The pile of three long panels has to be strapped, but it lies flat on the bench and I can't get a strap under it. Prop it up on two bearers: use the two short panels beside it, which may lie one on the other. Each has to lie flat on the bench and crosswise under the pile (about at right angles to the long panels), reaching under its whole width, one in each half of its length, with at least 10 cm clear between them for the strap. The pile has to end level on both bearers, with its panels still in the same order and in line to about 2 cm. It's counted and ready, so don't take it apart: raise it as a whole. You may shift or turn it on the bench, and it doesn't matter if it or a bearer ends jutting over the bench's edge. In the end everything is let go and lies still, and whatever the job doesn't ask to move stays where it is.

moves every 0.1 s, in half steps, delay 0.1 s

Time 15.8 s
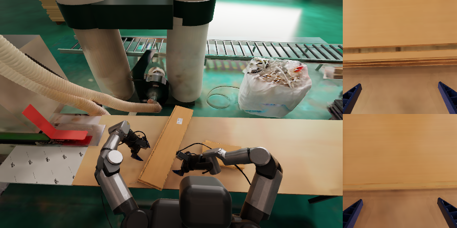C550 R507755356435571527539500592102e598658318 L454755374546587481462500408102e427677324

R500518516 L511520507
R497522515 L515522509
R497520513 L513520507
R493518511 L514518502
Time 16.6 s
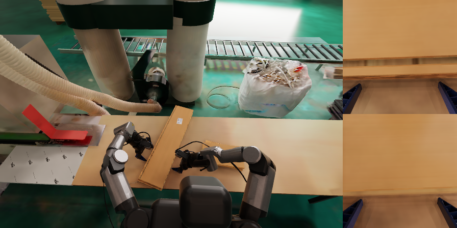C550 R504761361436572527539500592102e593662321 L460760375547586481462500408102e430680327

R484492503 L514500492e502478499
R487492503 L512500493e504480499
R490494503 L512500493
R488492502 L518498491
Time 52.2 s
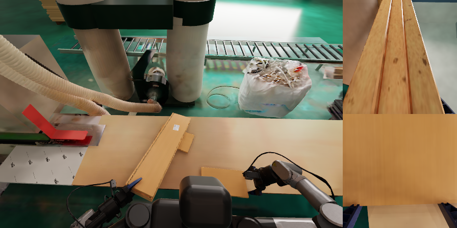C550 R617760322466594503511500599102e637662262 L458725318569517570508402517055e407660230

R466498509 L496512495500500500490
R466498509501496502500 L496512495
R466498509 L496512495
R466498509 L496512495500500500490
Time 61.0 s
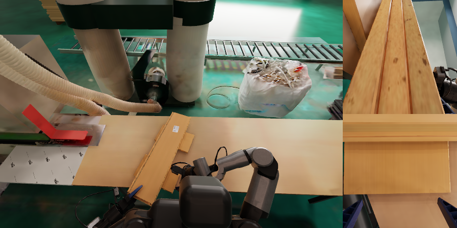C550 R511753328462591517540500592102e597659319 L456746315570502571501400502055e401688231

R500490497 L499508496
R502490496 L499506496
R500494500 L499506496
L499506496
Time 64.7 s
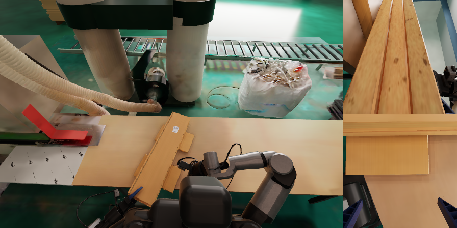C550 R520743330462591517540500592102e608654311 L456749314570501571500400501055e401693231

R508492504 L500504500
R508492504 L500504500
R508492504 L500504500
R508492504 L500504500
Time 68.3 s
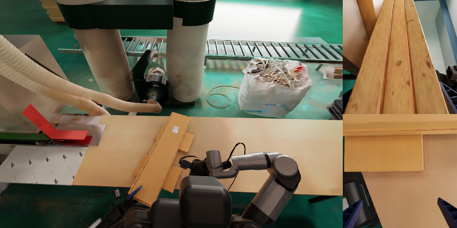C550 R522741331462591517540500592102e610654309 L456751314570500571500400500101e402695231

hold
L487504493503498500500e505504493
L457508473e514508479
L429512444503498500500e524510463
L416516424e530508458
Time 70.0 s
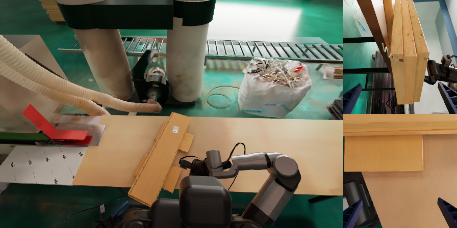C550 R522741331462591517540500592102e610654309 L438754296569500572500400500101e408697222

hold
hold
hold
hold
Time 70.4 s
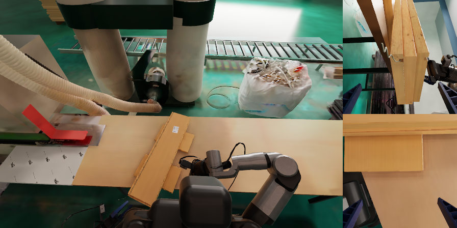C550 R522741331462591517540500592102e610654309 L438754296569500572500400500102e408697222

done
